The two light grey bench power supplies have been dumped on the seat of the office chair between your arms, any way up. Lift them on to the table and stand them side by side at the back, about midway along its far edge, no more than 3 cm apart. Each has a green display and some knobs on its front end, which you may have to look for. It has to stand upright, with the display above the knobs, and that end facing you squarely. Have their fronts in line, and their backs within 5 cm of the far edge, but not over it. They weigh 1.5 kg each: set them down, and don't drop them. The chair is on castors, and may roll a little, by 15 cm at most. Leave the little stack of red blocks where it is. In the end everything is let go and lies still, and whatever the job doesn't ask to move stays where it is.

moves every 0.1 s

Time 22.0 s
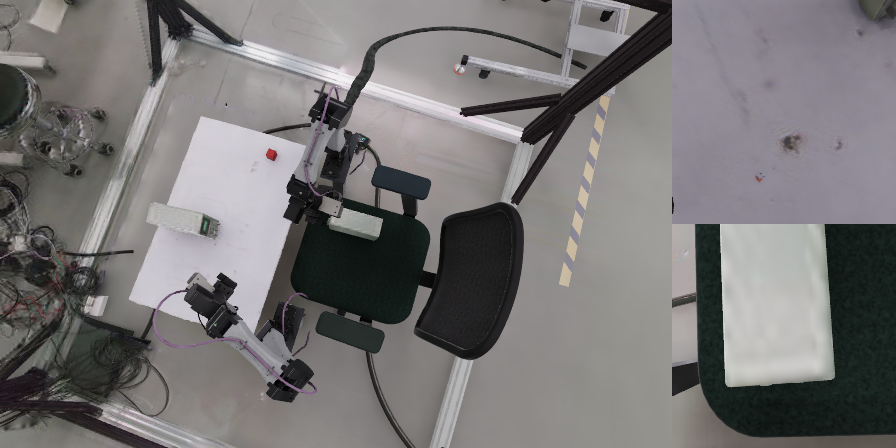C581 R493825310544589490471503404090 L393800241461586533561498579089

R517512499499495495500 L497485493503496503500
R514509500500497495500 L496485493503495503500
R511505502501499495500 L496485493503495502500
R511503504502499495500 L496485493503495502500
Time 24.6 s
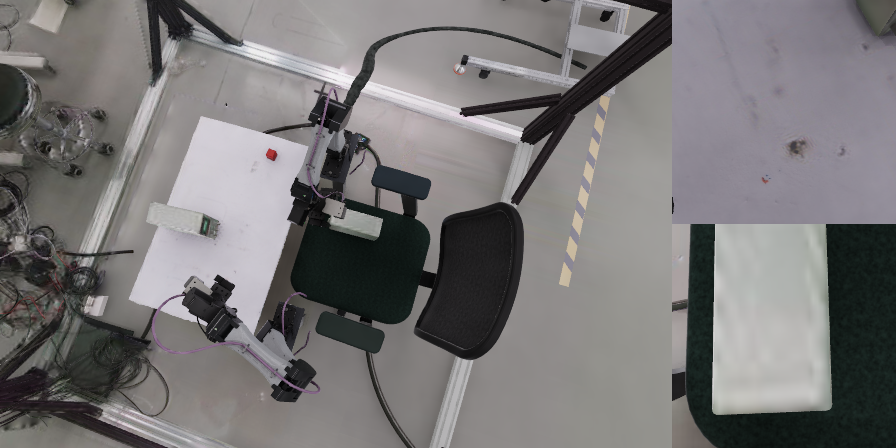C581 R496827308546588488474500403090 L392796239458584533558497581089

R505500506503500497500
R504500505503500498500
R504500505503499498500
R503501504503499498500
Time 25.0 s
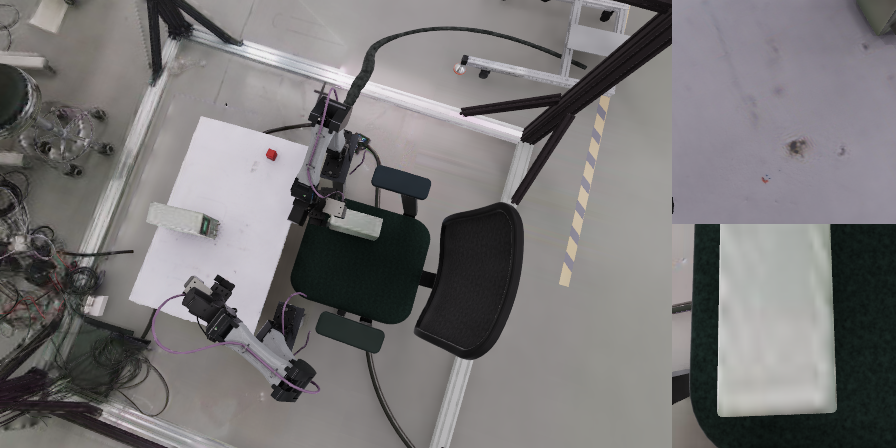C581 R497827309547588489474501403090 L392796239458584533558497581089

R503501504
R503500503
R503499503
R503499502
R502499502
R502499502
R502499502
R502499502
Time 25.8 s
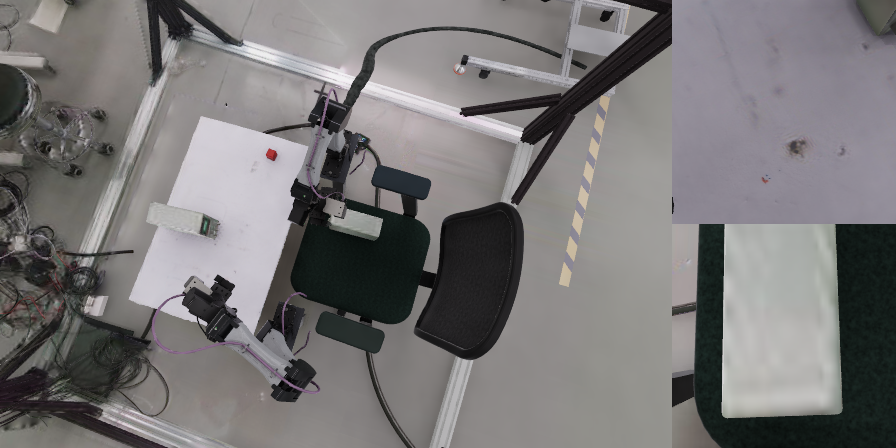C581 R497828309547588490474503403090 L392796239458584533558497581089

R502499502
R502499501
hold
hold
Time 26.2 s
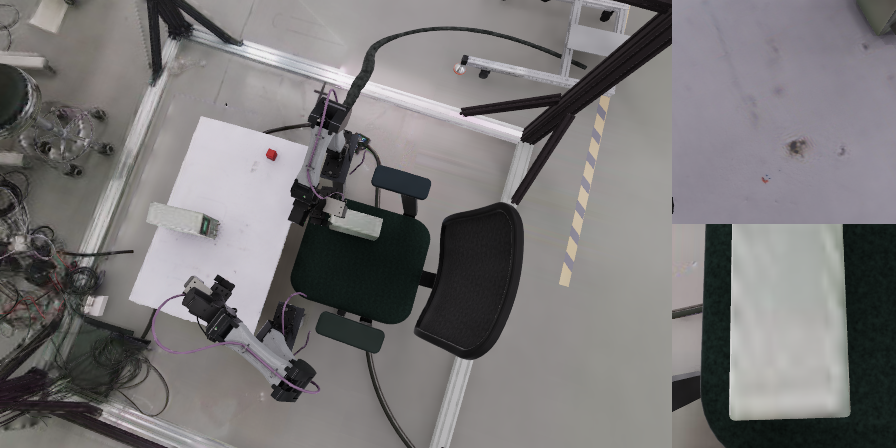C581 R498828310548587491474505403090 L392796239458584533558497581089

hold
hold
R508510490498501502500
R516520482497502504500
R518527484497502504500
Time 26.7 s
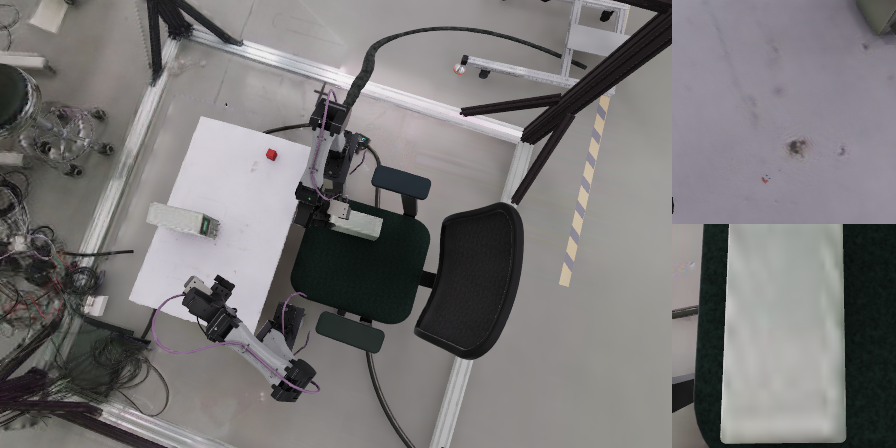C581 R502830308548587492477504403090 L392796239458584533558497581089

R514530490498503503500
R506526491498504503500
R505524491498504503500
R504522490498503503500
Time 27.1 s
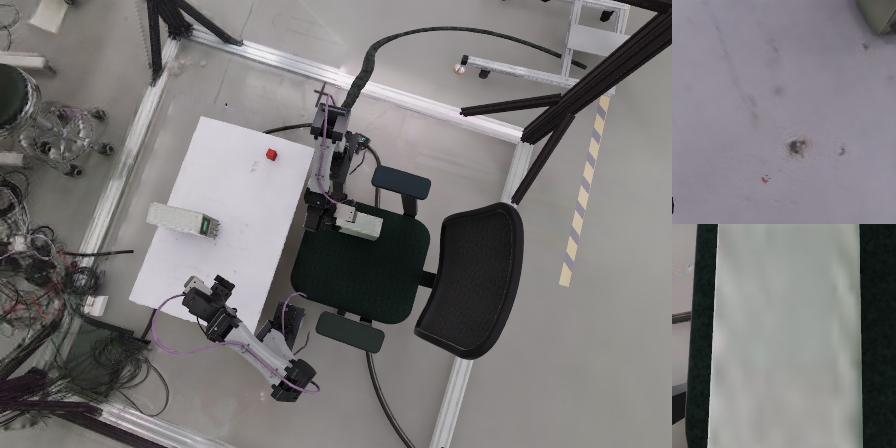C581 R507837307548587492477504403090 L392796239458584533558497581089

R504522491498503503500
R504524491497503503500
R505525491497504503500
R506527492497504503500
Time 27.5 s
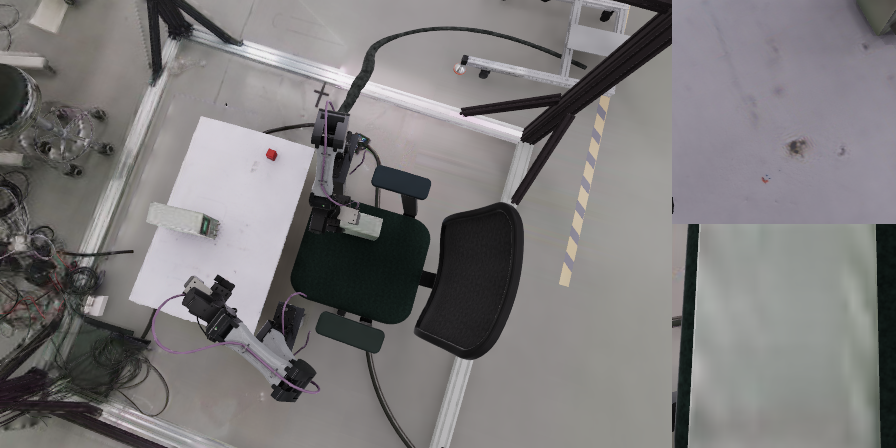C581 R510844306548587492477504403090 L392796239458584533558497581089

R507527491497503503500
R508525494499502502500
R508522497500502501500
R504515497
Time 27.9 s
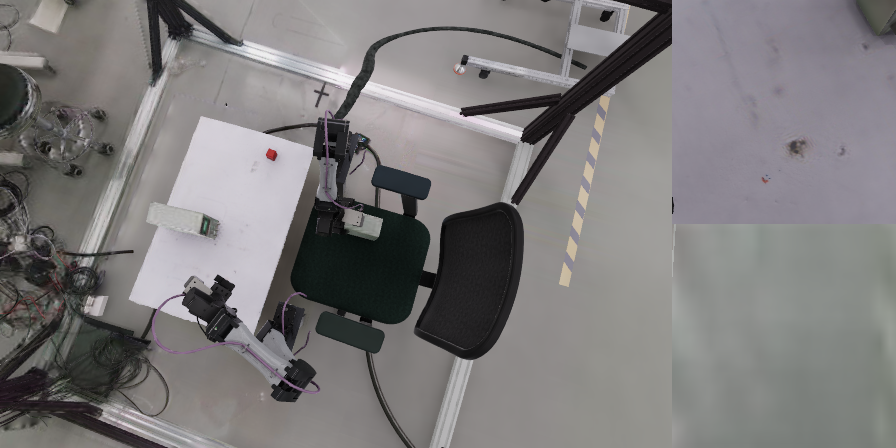C581 R514851306548587494477506403090 L392796239458584533558497581089

R500509498499503502500
R498505497498502502500
R497504498498502502500
R497504499
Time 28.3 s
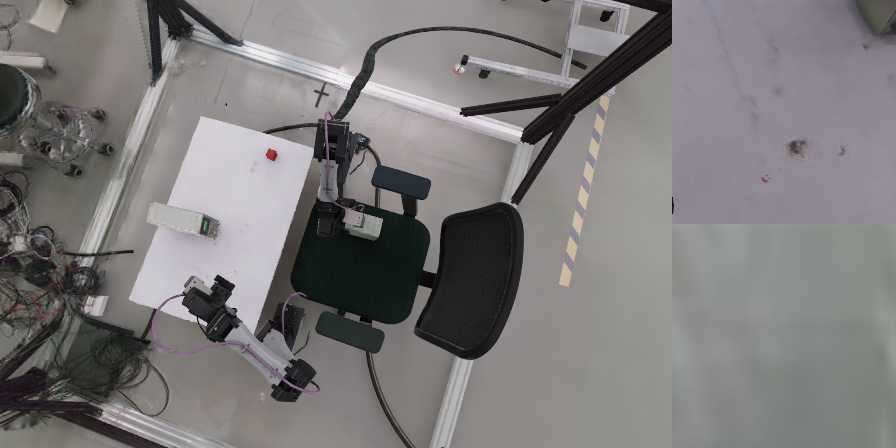C581 R514851305548587493477505403090 L392796239458584533558497581089

R497504500
R497504500
R497504500
R497504500
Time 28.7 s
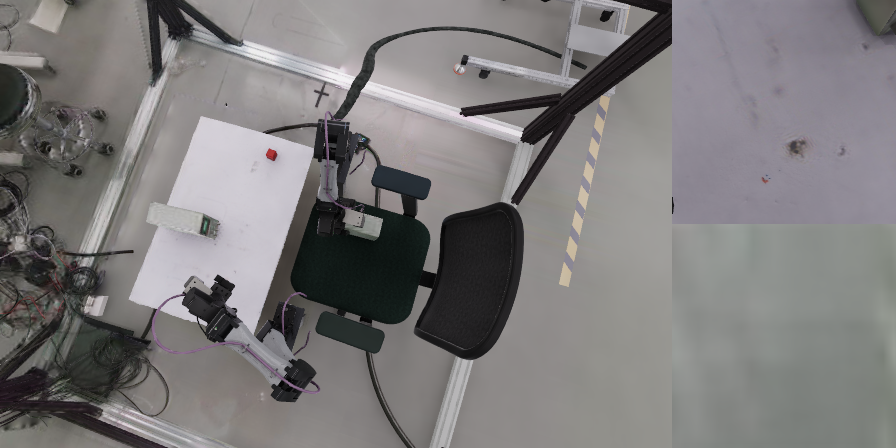C581 R514852305548587493477505403090 L392796239458584533558497581089

R497503500
R497502499
R498501499
R498501499
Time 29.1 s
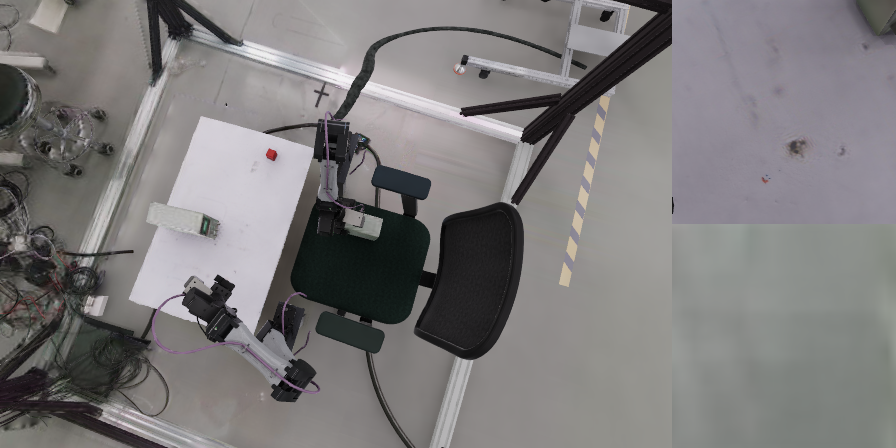C581 R514852305548587492476504403090 L392796239458584533558497581089

R498501500
R498501500
hold
hold
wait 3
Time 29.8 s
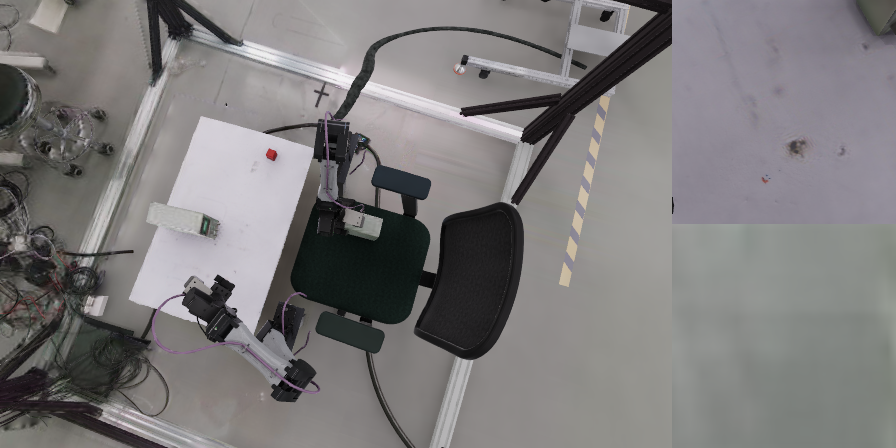C581 R514853305547588492476504403090 L392796239458584533558497581089

hold
hold
hold
R500499500500500500460
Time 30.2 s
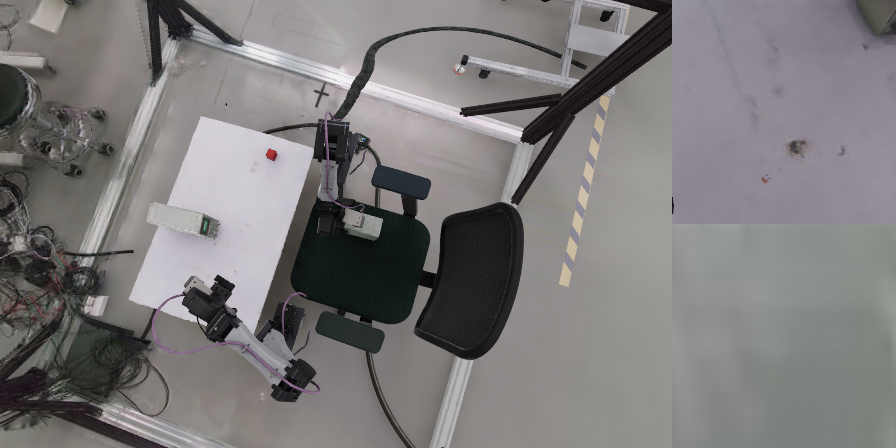C581 R514853305547588492475504403083 L392796239458584533558497581089

R500499500500500500460
R500499500500500500460
R500499500500500500460
R500499500500500500460
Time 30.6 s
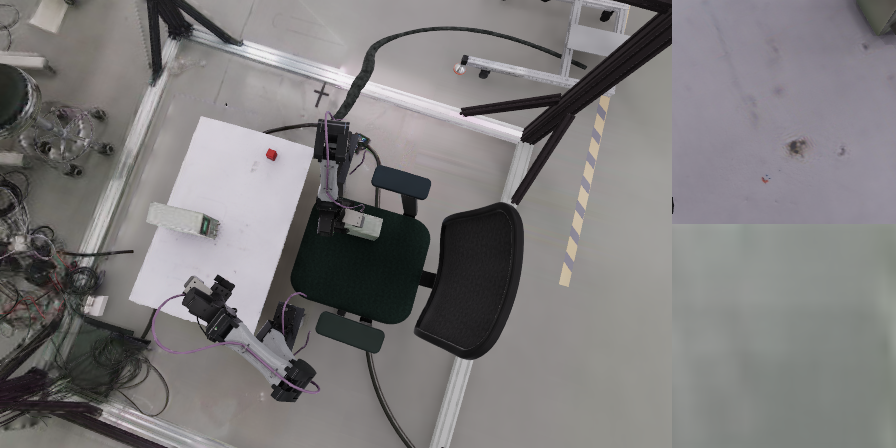C581 R514853305547588491475504403077 L392796239458584533558497581089

R505490491496500496490
R511480482491499491490
R514440474486498489490
R517400466481498487490
R508372466481503488490
R501356465481508488490
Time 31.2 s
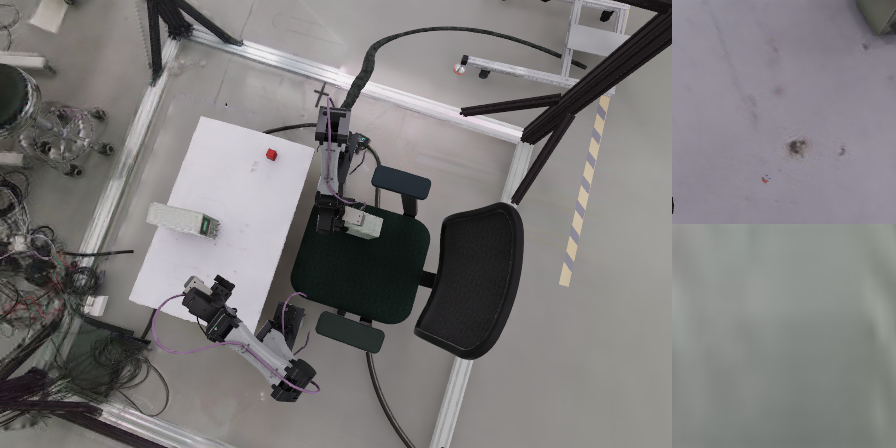C581 R512837304544589489473501404077 L392796239458584533558497581089

R482374464485521490490
R467398469491533492490
R454421478497542493490
R447431482499546496490
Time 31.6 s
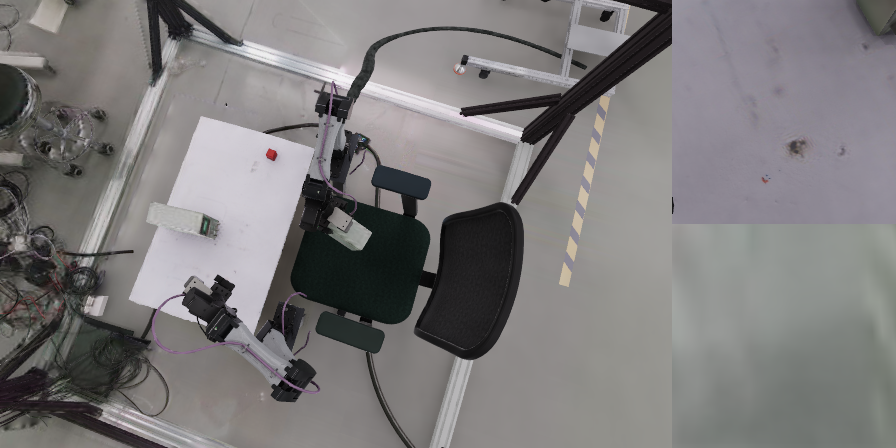C581 R498816297536590476443501418077 L392796239458584533558497581089

R442430483496547498490
R438426478490548501490
R435428476486549502490
R431432477485549504490
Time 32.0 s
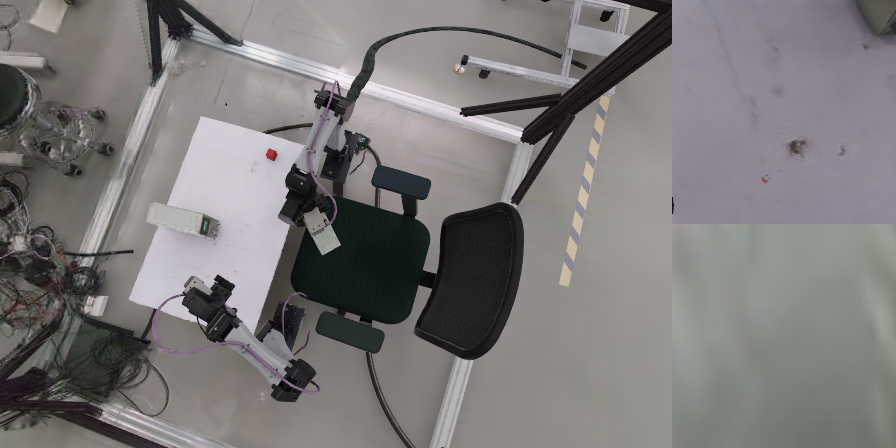C581 R477808299518595473410506457077 L392796239458584533558497581089

R429435482485550505490
R427437487485551507490
R424439491482551510490
R421438495480551513490
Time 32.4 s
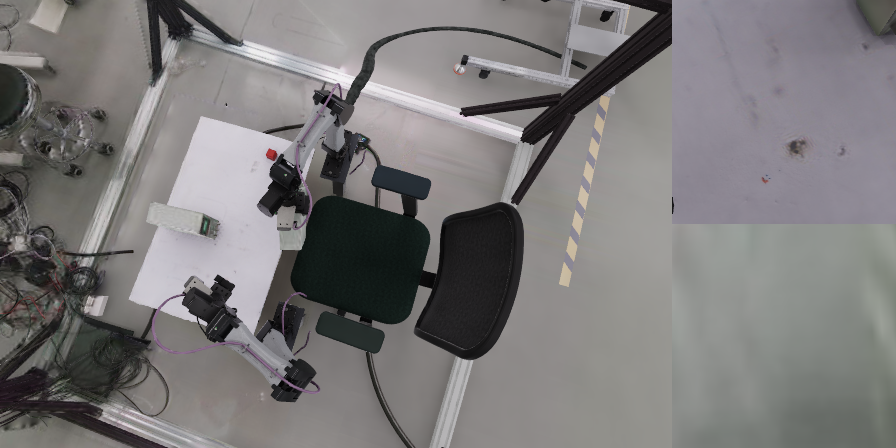C581 R457803304500596473400503508077 L392796239458584533558497581089

R416437497477552516490
R410434498474552520490
R410439504474553523490
R409443510475553525490
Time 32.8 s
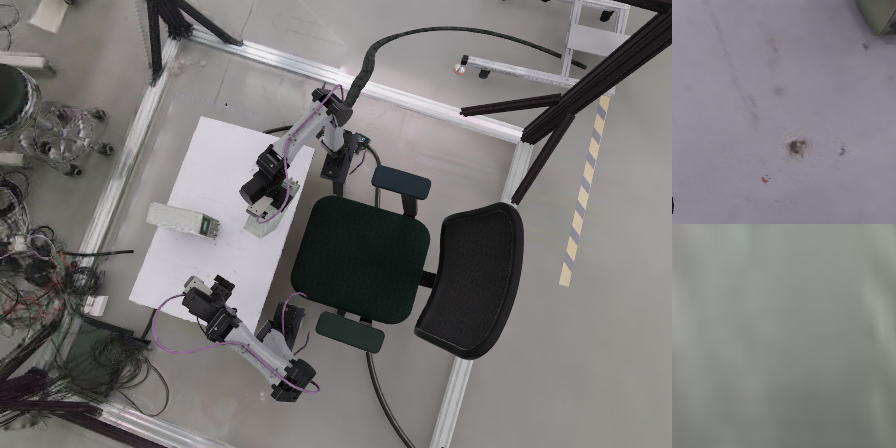C581 R438802314483596479418498557077 L392796239458584533558497581089

R410445516476553528490
R411449522477553529490
R412450529477553532490
R413450534478553535490
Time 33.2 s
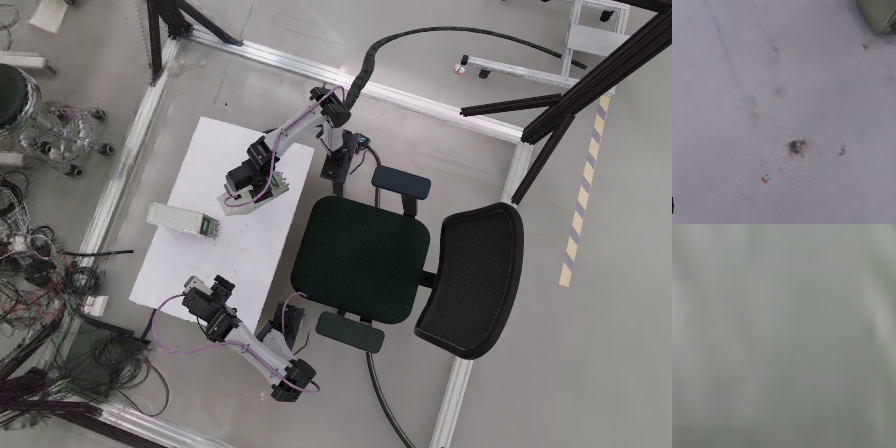C581 R422803328468594488457497590077 L392796239458584533558497581089

R415448539479553538490
R416445542480552541490
R413441543481551544490
R410437544482551546490
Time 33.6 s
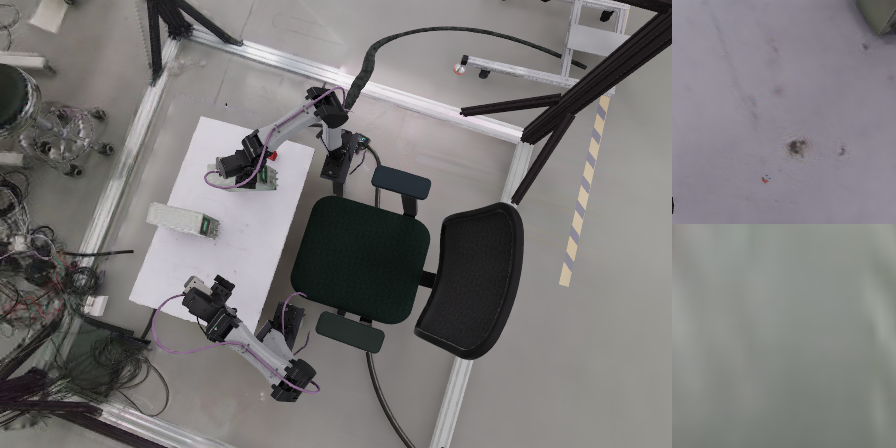C581 R411808344458591503503498600077 L392796239458584533558497581089

R397428513486538544490
R386418483489526542490
R376409458491515541490
R373398443488508543490
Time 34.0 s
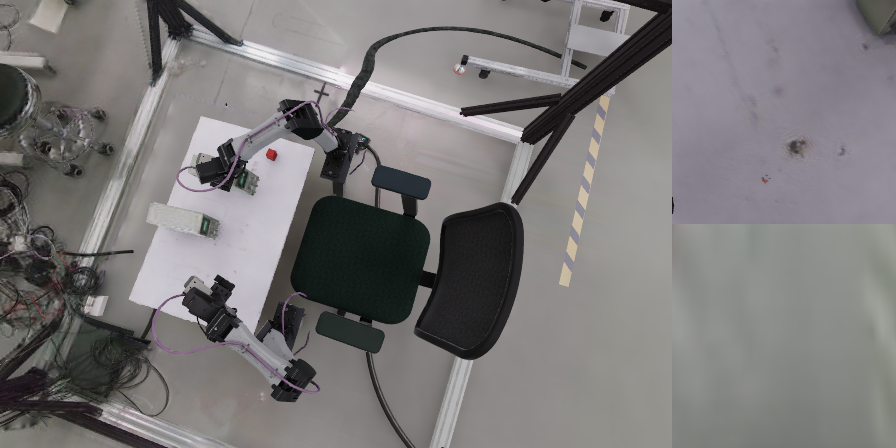C581 R390813343457590513526498597077 L392796239458584533558497581089

R385393447489506543490
R400396459491506540490
R424410477494507535490
R442423490496508531490
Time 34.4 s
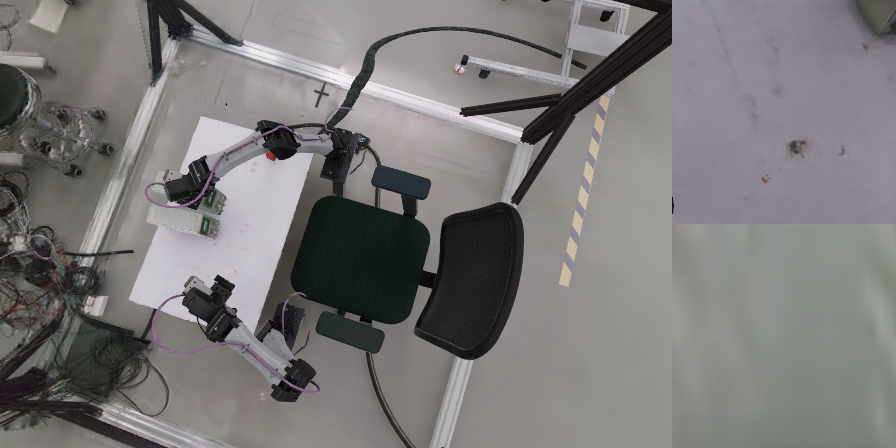C581 R366809327448585507525507597077 L392796239458584533558497581089

R455432498496508530490
R458434500496508531490
R457426499495508534490
R455419498494507537490
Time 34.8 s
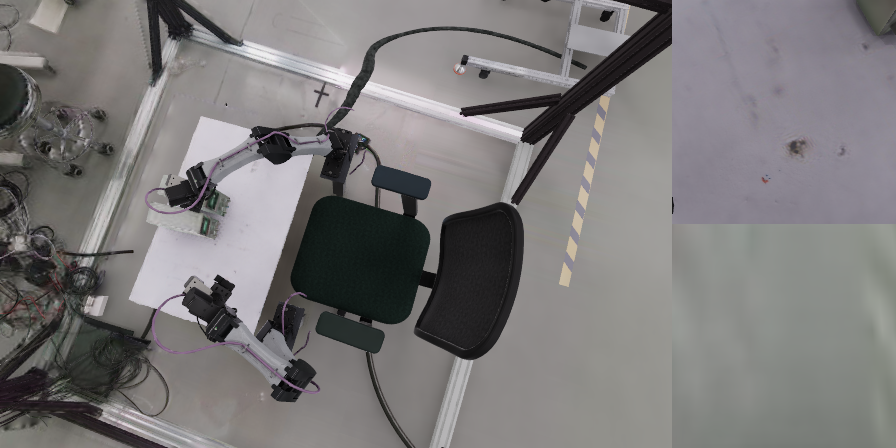C581 R367818327454588510526502597077 L392796239458584533558497581089

R463441497495505528490
R472466496497503519490
R487490499499501508490
R501514500501500497490
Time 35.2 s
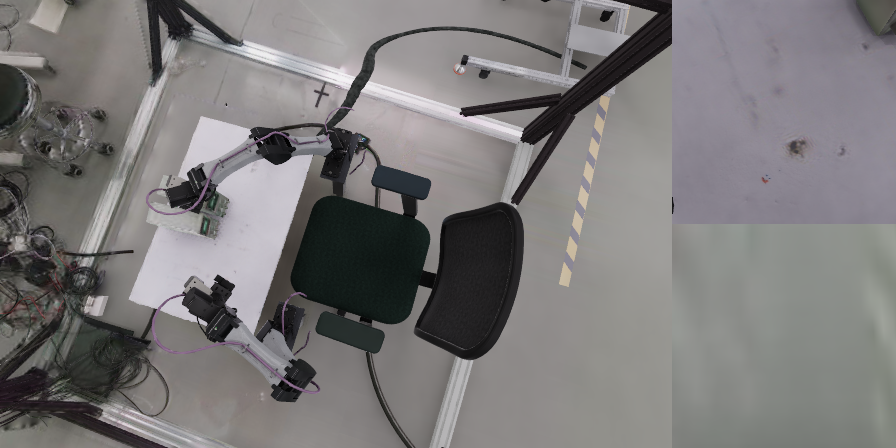C581 R366820327453588510527503596077 L392796239458584533558497581089

R501512500
R499507501
R496502501
R496502501
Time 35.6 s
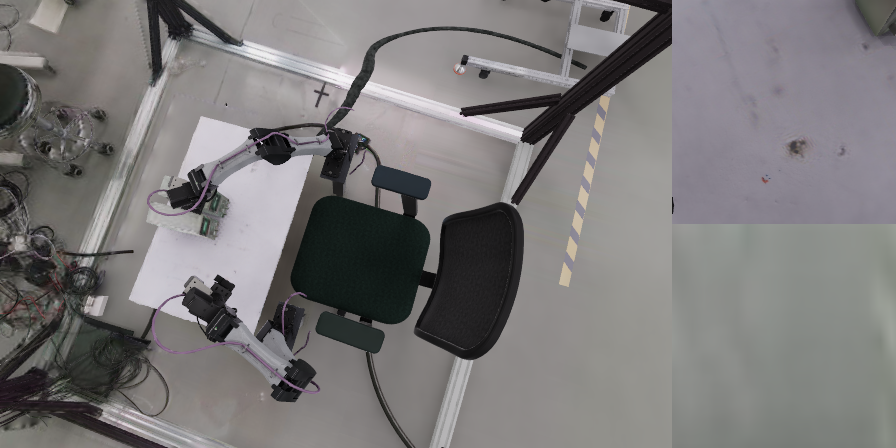C581 R367822327455589510527503596077 L392796239458584533558497581089

R496502501
R496502501
R496502501
R497502501
R497502501
R497501502
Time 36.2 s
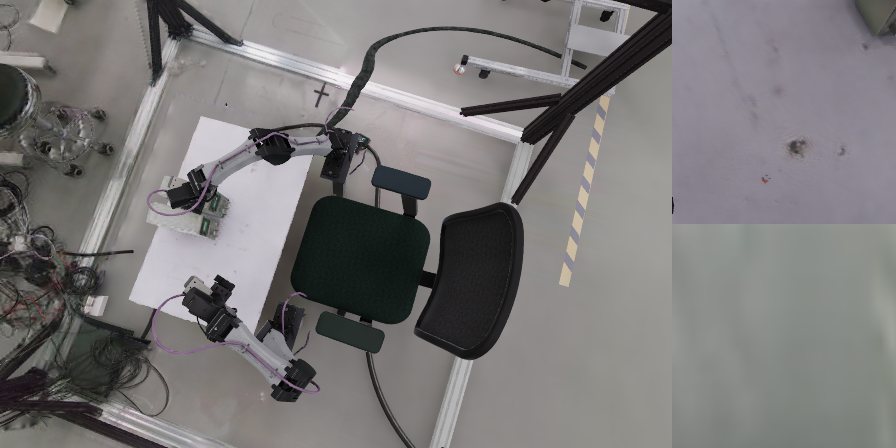C581 R367822327455589510527503596077 L392796239458584533558497581089

R497501501
R498497502501500502514
R499493503500501503507
R503490503501501502507
